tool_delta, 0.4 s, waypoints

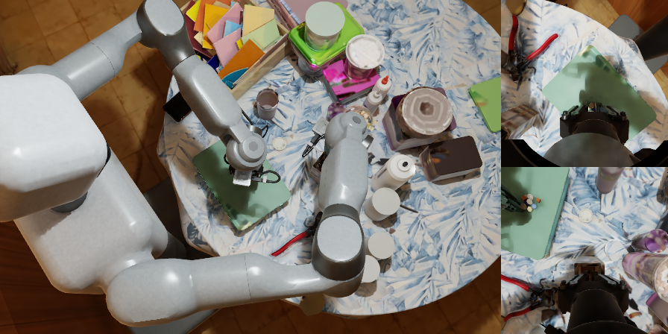R 222 1315 376, -1 100 1, 62 -1 79, 9. L -13 1318 341, 0 100 -1, -99 0 15, 19. Camera 1393, 0 96 27, 100 0 0

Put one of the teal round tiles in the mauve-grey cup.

R500498517501500500495 L499500506500500500501
